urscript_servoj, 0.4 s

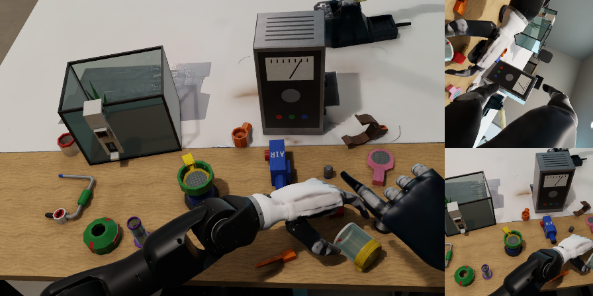R joints -12 -67 38 -16 -55 -2 -52, 356 -224 207, 59 73 -36, -6 48 88, 59, tips -18 65 182, -19 144 190, -26 87 129, -44 91 126, -64 96 121. L joints -38 -9 -42 20 43 11 -21, 383 -219 46, -27 -67 -69, 77 -58 27, 61, tips 9 85 159, 8 170 163, 19 114 109, 37 109 105, 54 114 103. Camera 12 -189 710, 60 23 -76, 19 -97 -14
servoj([-0.2141, -1.1725, 0.6586, -0.2746, -0.9586, -0.0410, -0.9032]) # right
rq_move(76) # right
set_thumb([-0.018, 0.065, 0.182]) # right
set_index([-0.019, 0.144, 0.190]) # right
set_middle([-0.026, 0.087, 0.129]) # right
set_ring([-0.044, 0.091, 0.126]) # right
set_little([-0.064, 0.096, 0.121]) # right
servoj([-0.6644, -0.1511, -0.7258, 0.3442, 0.7445, 0.1873, -0.3579]) # left
rq_move(58) # left
set_thumb([0.009, 0.085, 0.159]) # left
set_index([0.008, 0.170, 0.163]) # left
set_middle([0.019, 0.114, 0.109]) # left
set_ring([0.037, 0.109, 0.105]) # left
set_little([0.054, 0.114, 0.103]) # left

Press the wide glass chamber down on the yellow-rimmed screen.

rq_move(67) # right
set_thumb([-0.018, 0.066, 0.182]) # right
set_index([-0.020, 0.143, 0.190]) # right
servoj([-0.6822, -0.1568, -0.7636, 0.4228, 0.6984, 0.1485, -0.3087]) # left
rq_move(40) # left
set_ring([0.036, 0.109, 0.105]) # left
